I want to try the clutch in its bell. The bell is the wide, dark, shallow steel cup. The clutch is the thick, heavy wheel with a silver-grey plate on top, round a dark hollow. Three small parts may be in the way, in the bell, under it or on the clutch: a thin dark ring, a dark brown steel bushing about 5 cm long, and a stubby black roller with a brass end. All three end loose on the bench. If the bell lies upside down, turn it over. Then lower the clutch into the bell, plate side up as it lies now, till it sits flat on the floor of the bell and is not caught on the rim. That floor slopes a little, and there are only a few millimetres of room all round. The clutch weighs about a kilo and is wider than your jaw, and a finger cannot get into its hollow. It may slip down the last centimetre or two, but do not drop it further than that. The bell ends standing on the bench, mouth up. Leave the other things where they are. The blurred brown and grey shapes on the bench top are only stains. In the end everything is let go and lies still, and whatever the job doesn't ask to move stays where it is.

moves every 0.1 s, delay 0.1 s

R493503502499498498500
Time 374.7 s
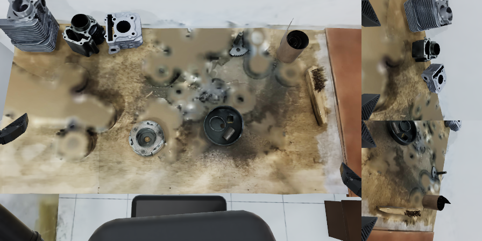C574 R609662275471559575594502535103e572640166 L388662306530559575593499463104e425655205

R485506505498495497500
R469513510497490494494
R459518514495487492494e522483490
R447522517494483491490e533480493
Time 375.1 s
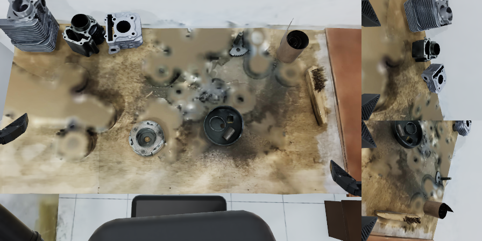C574 R602665279469563571591497542101e575638166 L388662306530559575593499463103e425655205

R443526515492481489492
R440526516492481490490
R438524517493481490493
R439523519494481489491
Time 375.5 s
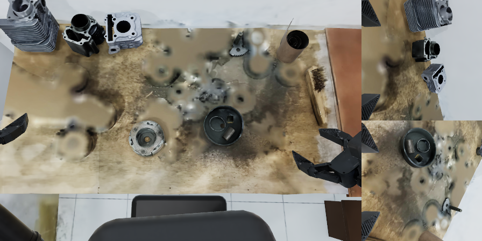C574 R582676286465576555577490563090e589633169 L388662306530559575593499463103e425655205

R439522519494480489494
R439522519494480489491
R441522520494480489493
R442521521494481489491
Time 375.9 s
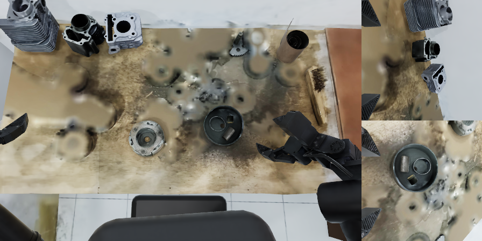C574 R559686293466586538556487581081e604633192 L388662306530559575593499463103e425655205

R443520523494481489493
R446520522495481489491
R451519522496482489494
R464516516498490494500
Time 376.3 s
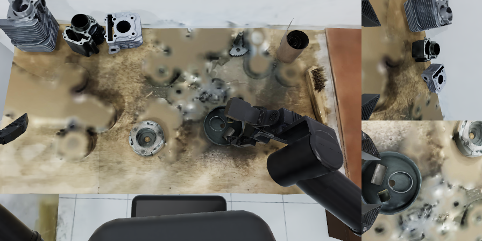C574 R538696301472594521532488594071e604635224 L388662306530559575593499463103e425655205

R476512512500497498500
R491507504
R496502501
hold
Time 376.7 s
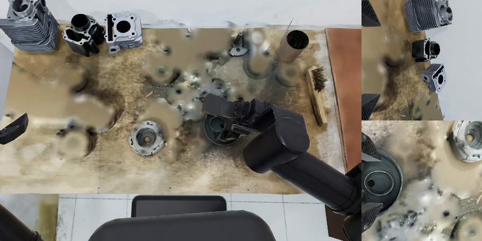C574 R530700304474595518526489596069e598637234 L388662306530559575593499463103e425655205

hold
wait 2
R500509501500499500500
R500519502500497500500
R500524501
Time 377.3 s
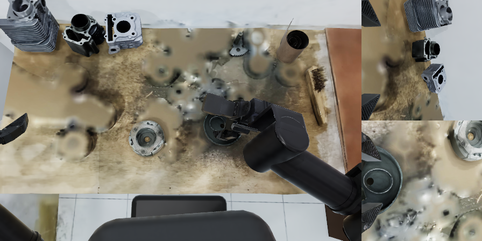C574 R530702306474595519525488596069e598637234 L388662306530559575593499463103e425655205

R501523501
R500517500
R500513500
R499506500500501500470
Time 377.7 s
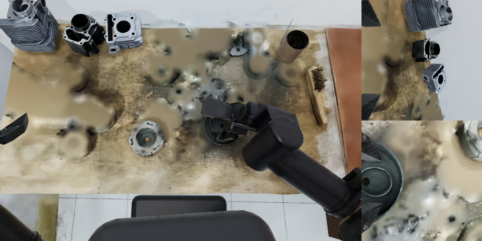C574 R530710306474595518524488596069e597639232 L388662306530559575593499463103e425655205

R499502499500501500470
R499500499500500500477
R500501499500500500485
R500500499500500500485
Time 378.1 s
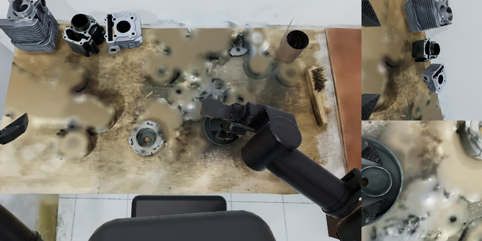C574 R530710306474595518524488596055e596639232 L388662306530559575593499463103e425655205

R500500499500500500485
R500492499
R500484498
R500476500
R501472500
R501476502
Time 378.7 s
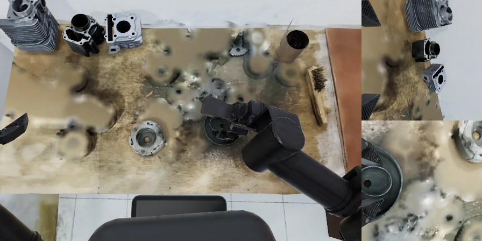C574 R530704305474595518525489596055e597638233 L388662306530559575593499463103e425655205

R500482502
R501491501
R501496501
hold
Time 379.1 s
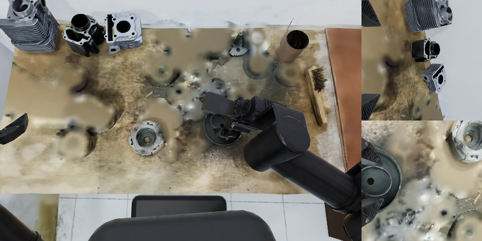C574 R530698305474595518525488596055e598636236 L388662306530559575593499463103e425655205

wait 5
R491498511
R482496521
R468497538496500500490
R460501548492500500490
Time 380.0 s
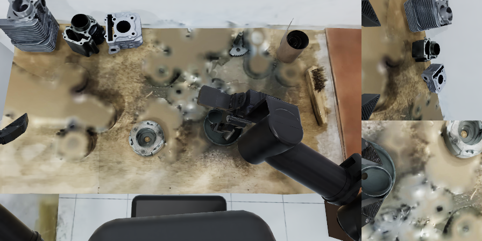C574 R526698310474595516525490596055e593636242 L388662306530559575593499463103e425655205

R461509550493500500490
R468519543494500499490
R483530522496500499490
R493533508
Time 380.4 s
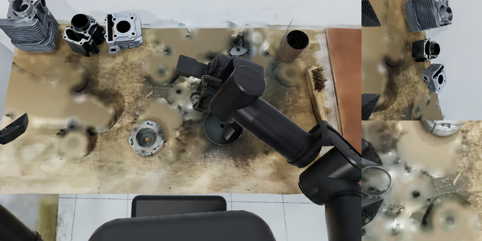C574 R513704327475596507524499597055e576635257 L388662306530559575593499463103e425655205

R500528498
R499519497
R498508499500500501518
R498503499500500501518
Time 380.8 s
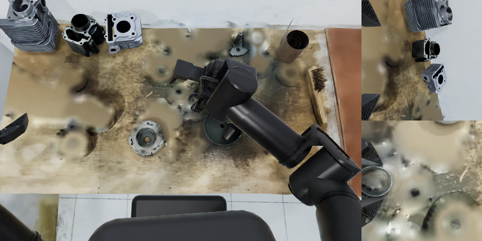C574 R512713328475597506524500597056e572637257 L388662306530559575593499463103e425655205

R499501499500500500515
R499500500500500500506
hold
hold
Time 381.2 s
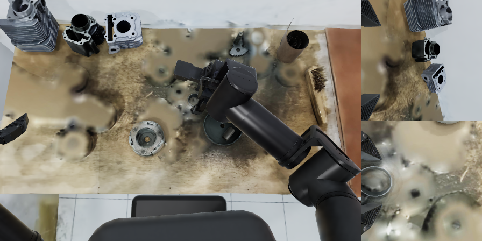C574 R512713328475597506524500597072e572637257 L388662306530559575593499463103e425655205

hold
R499486500
R500472499
R511459496501499498500
R522455489502498495500
R540473478504492485482
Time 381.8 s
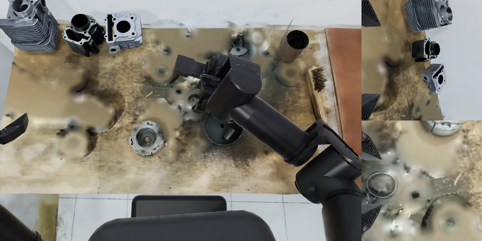C574 R514702325476597505524500597072e576634258 L388662306530559575593499463103e425655205

R551492469505486476482
R554504465504486475473
R551503468504487477482
R536503477503491484485
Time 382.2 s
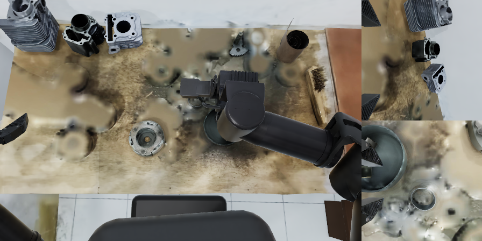C574 R533698314505599510506490599049e588626260 L388662306530559575593499463103e425655205

R522502485502494490493
R510500494501498496500
R504500498
R502499501
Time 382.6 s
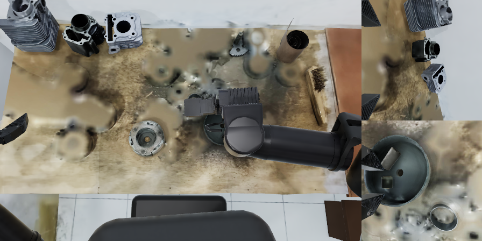C574 R541698308516598513498487599039e592622260 L388662306530559575593499463103e425655205

hold
hold
hold
hold
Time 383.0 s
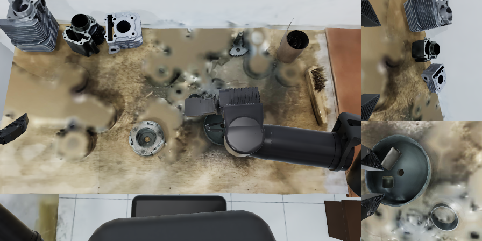C574 R541698308516598513498487599039e593622259 L388662306530559575593499463103e425655205

R500510502503498502492
R499520503506496505492
R500526496502498504493
R501525495
R500519500
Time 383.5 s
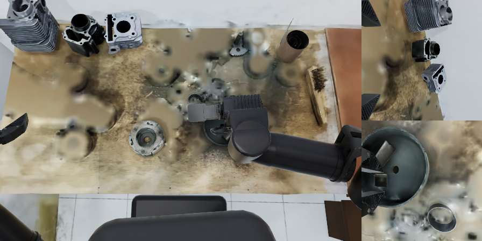C574 R541705310511598519495482598031e595626254 L388662306530559575593499463103e425655205

R499514499
R498508499500500500478
R498504499500500500478e498507494
R499501499499500500483e498507494
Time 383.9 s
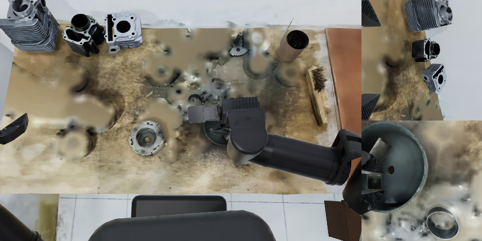C574 R541709310511598519495482598025e594629252 L388662306530559575593499463103e425655205

R499503497499500501486
R499501499500500500486
R499501498500500500486
R500493497
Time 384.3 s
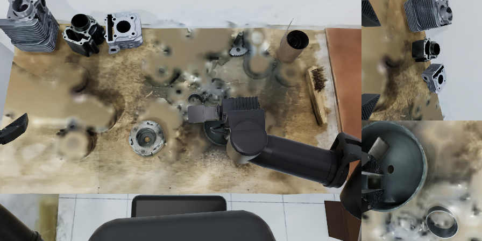C574 R541709310511598519496482598023e594630251 L388662306530559575593499463103e425655205

R500485497
R501476499
R501472500
R500477502
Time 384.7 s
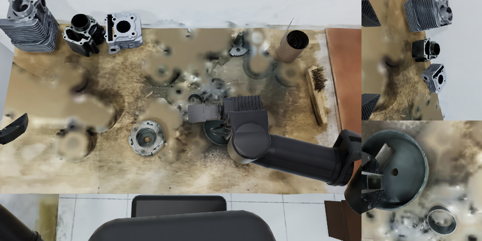C574 R541703309511598518496483598023e595628252 L388662306530559575593499463103e425655205

R500483503
R501491501
R501496501
hold
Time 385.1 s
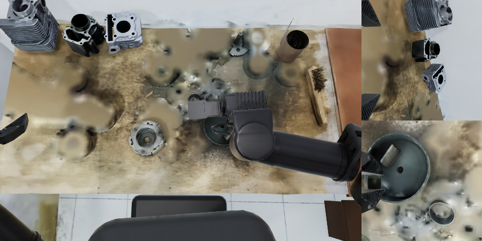C574 R541697309511598518496482598023e596625254 L388662306530559575593499463103e425655205

hold
hold
R511498492
R522496484
R539500472495500499490
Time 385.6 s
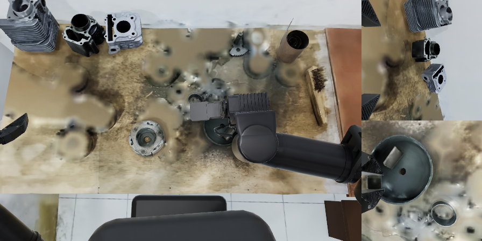C574 R543696307511598518495482598023e599624252 L388662306530559575593499463103e425655205

R549503464490500499490
R546515468491500499490
R537525475494500499490
R520533484496501500490
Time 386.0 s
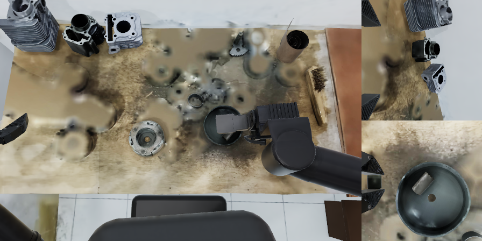C574 R560700295512599508494492600023e611619241 L388662306530559575593499463103e425655205

R509535493
R500526497
R498518497
R498508500500500500514
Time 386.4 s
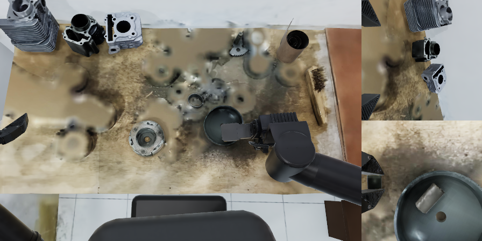C574 R564711292512599506496495600023e611622237 L388662306530559575593499463103e425655205

R499503500500500500512
R499501500500499500510
hold
hold
